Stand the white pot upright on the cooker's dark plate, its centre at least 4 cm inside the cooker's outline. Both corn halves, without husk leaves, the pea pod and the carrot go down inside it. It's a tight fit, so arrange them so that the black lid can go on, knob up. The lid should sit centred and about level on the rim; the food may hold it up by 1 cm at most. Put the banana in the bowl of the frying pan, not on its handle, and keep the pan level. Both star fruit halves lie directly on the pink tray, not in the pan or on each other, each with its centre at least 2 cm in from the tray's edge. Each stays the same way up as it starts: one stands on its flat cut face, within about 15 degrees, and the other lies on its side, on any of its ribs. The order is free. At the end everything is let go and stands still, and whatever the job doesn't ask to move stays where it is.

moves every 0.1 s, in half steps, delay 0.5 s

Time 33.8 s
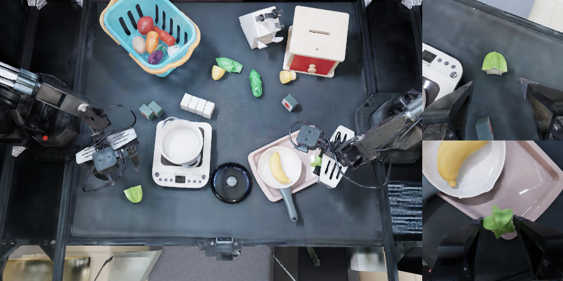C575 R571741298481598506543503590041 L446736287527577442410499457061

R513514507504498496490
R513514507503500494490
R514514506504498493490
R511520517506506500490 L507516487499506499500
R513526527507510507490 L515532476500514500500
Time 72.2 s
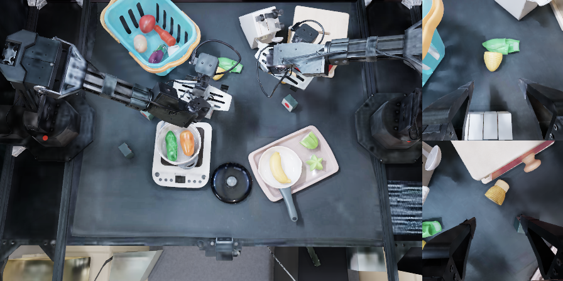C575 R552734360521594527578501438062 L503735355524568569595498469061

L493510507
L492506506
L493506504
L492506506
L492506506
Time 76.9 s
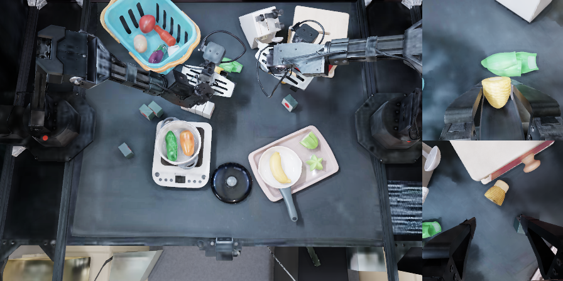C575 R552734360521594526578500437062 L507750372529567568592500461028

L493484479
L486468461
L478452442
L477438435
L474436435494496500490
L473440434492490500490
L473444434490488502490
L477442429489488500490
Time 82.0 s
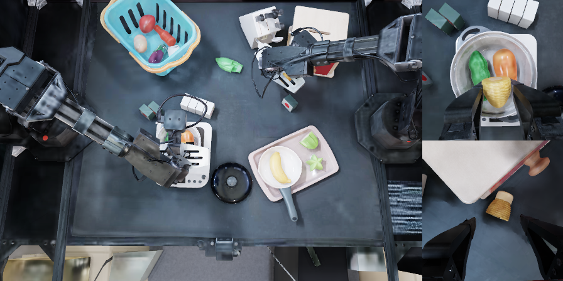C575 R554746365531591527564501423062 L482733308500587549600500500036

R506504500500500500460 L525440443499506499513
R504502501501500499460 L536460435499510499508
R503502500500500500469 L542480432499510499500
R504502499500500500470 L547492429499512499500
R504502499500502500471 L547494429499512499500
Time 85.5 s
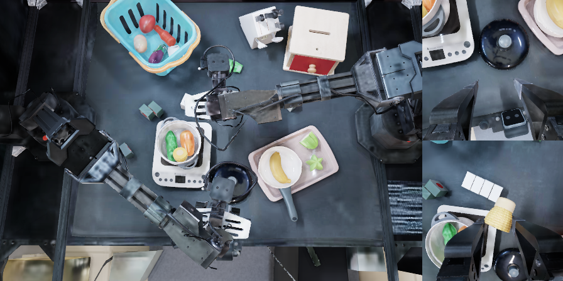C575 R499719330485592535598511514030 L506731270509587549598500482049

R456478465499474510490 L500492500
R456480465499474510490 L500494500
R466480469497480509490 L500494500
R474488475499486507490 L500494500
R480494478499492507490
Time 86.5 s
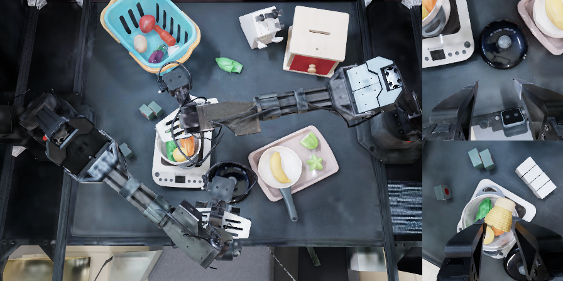C575 R482717319470592526587515547030 L506730270509587549598500482049

R489488483500494506490
R490480485499496507490
R490478485499496507490
R490480487499496507490
R490480487499496507490
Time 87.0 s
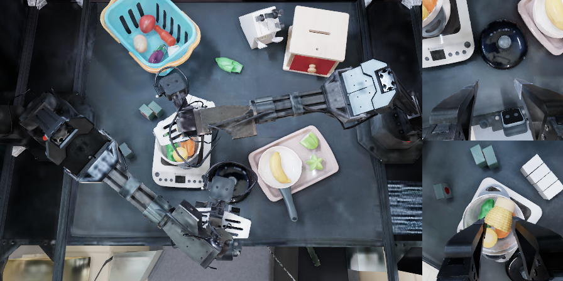C575 R480721318470592526586515548030 L506730270509587549598500482049

R491480486500496506490
R493480487500496506490
R494480489
R493478487500496506490
R493478487500496506490
R494478489500496506490
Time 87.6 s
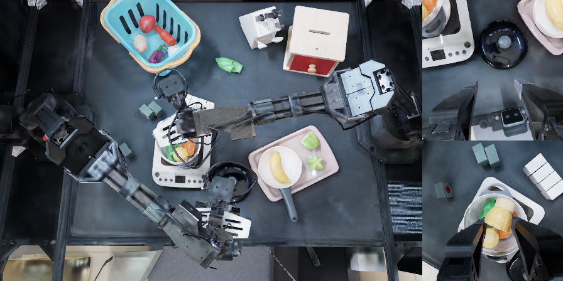C575 R479722318469592525586516549030 L506730270509587549598500482049

R494480489
R494480489
R493478487500496506490
R494480489
R493480490
R493480490
R494482492
R494482492
R494482492
R496482493
R494482492
R496482493
R496482493
R496482496
R496482496
R496484496
R496484496
R490500490
R483516486
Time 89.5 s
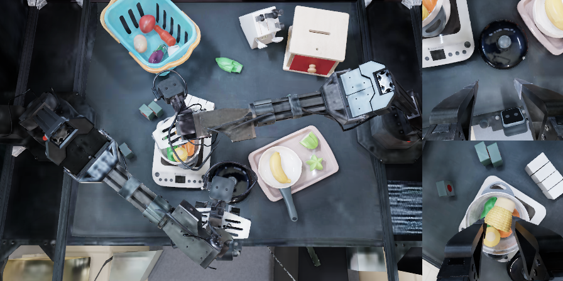C575 R479721317468591525585516550030 L506730270509587549598500482049

R486532486
R490540490
R496536493
R500536497
R500524497
R503516497
R503510497499502499514
R501506496500502500509
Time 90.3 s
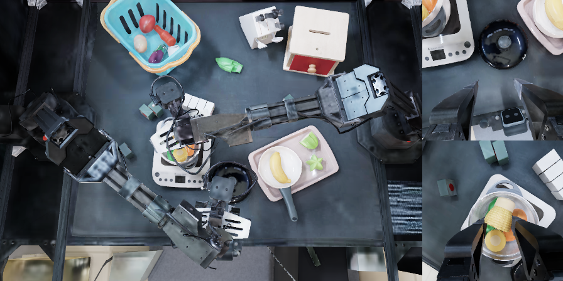C575 R477726315466591525584518551030 L506730270509587549598500482049

R500502497499502501507
hold
hold
R503500497
R503500497
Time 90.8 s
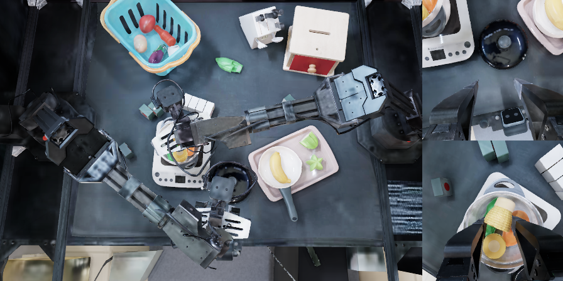C575 R477730315467591525585517550039 L506730270509587549598500482049

R501496496
R508470491
R514444489
R515418484
R510396484
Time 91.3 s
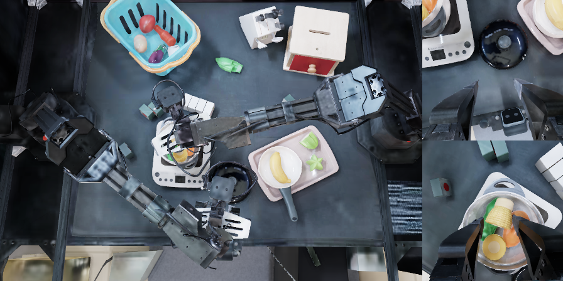C575 R476731315466591525585518550039 L506730270509587549598500482049

R523404503
R538420521
R554444539
R561468552
R564480563 L511510517494500503500
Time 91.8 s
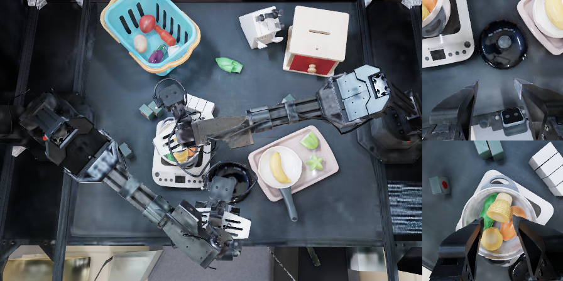C575 R479726314469592525586516549039 L506730270509587549598500482049

R566486562 L520518537489500503500
R567490560 L529526556483498506500
R570492557 L536530569482496504500
R568494556 L536532572482496504500
R567494557 L529538559484498504500
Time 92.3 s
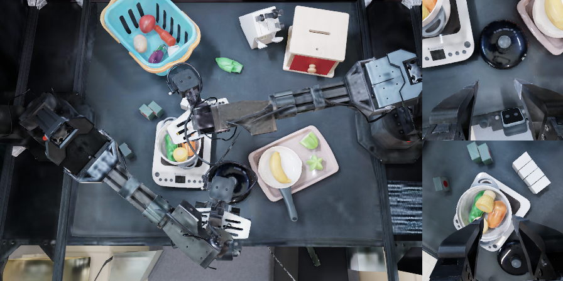C575 R490715320467591525585517550039 L506730270509587548598500482049

R567494557 L520544548489500503500
R568498556 L516548541492500503500
R566498553 L509550534
R561500552 L506550528
R540502534 L500546523
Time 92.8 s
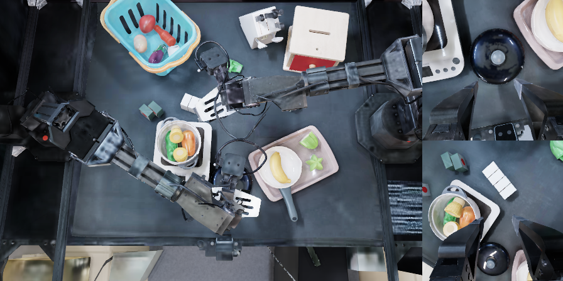C575 R503714331466591525585518550039 L513735280507593537598499482049

R519504515 L499542518
R507504504 L497536517
R501504501 L497530514
L496528513503498506460
L494526514503498506460
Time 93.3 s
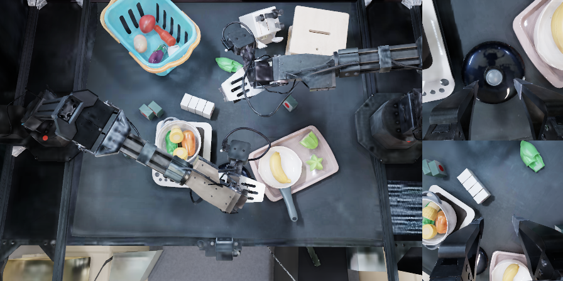C575 R517713343466591525585518550039 L516743286508594532598498482049

L496524513503498506464
R503502503 L496524513503498506478
L494526514503498506478
L494526511503498506478
L496524513503498506490
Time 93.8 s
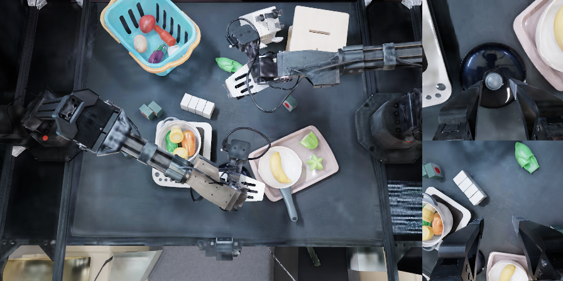C575 R518713343466591525585518550039 L516745287508595531598497481030

L496524513503498506490
L496522513503498506490
L496524513503498506490
L496524513503498506490
L494524514503498506490
L494504497503498506490
L496482482503498506490
L497460472
L495450465501500504489
L487448479
L477446500
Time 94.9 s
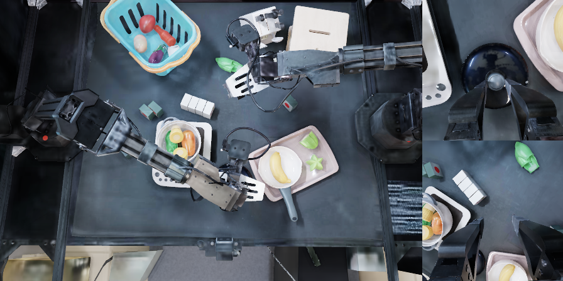C575 R518713343466591524585518550039 L516745287508594532598498482022

L500500500
L500500500
L500512500
L497508500
L499508501
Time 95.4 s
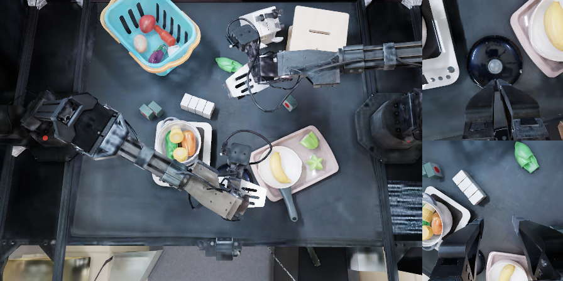C575 R518713343466591524585518550039 L514733282506594533598500482000

L500508500
L501518507489500503540
L504528513477500506540
L506534523469498509539
L509532531468496510519
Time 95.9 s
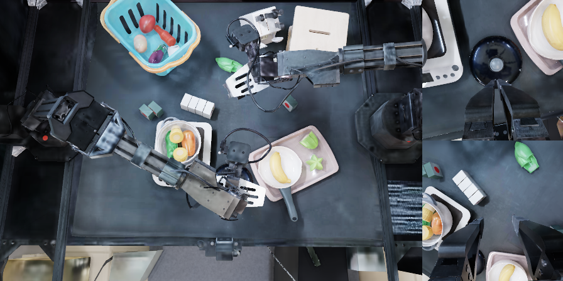C575 R518713343466591524585518550039 L514732282506594533598499482000

L509534531466496509507
L504534524466498509500
L503532517473498507500
L500530514482496504500
L500530508492498503500
L497532506
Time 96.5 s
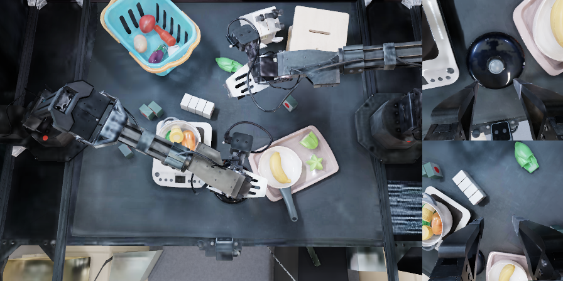C575 R518713343466591524585518550039 L515737284502599515598501482048

L497526506
L496530504
L496532507
L496534507
L496536507
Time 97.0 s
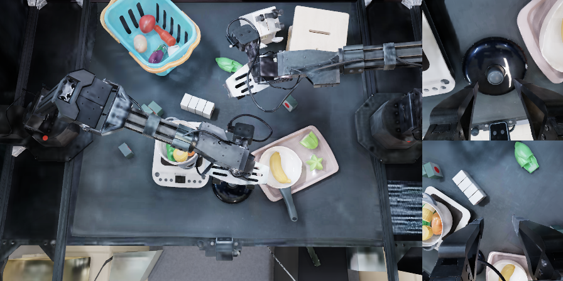C575 R518713343466591524585518550039 L516742287500600500598500482049

L494538509500498506500
L494538509500498506500
L494532506500498506500
L494530509500498506500
L494528509500498506500
